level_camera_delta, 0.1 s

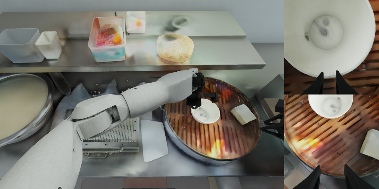R 497 535 216, -36 86 36, 72 1 70, 35. L 278 654 376, 28 96 -8, -26 -1 -96, 18. Base. Camera 849, 0 82 57, 100 0 0

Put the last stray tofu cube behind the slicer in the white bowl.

R500500500500500500501 L477501504501497502501 B500500500
